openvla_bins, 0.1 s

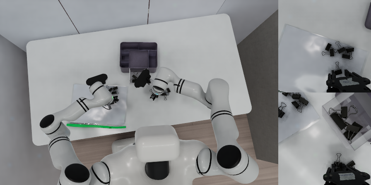R 91 9 1183, 1 18 98, 57 -81 14, 24. L -149 52 1161, 0 18 98, 95 -31 5, 35. Camera 1183, 0 -17 -98

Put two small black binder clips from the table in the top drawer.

128 125 116 129 128 130 59 128 129 132 128 128 128 148
